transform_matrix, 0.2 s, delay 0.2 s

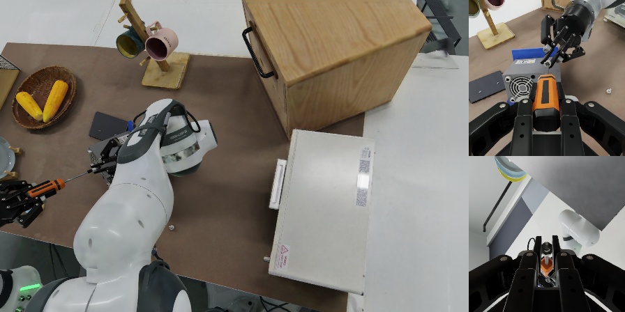R 411 -6 205, -40 91 -6, -72 -36 -60, 14. L 322 59 273, 70 -48 -53, -59 -80 -6, 26. Camera 254 -572 924, 31 24 -92, 20 -96 -18
right matrix: 0.566 -0.720 -0.402 0.411 0.196 -0.355 0.914 -0.006 -0.801 -0.596 -0.059 0.205; gripper: 0.014
left matrix: 0.395 -0.594 0.700 0.322 -0.357 -0.802 -0.479 0.059 0.846 -0.061 -0.529 0.273; gripper: 0.026

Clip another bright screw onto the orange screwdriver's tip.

right matrix: 0.559 -0.716 -0.418 0.414 0.214 -0.362 0.907 -0.008 -0.801 -0.597 -0.049 0.204; gripper: 0.000
left matrix: 0.394 -0.595 0.700 0.322 -0.360 -0.801 -0.478 0.059 0.846 -0.063 -0.530 0.272; gripper: 0.000
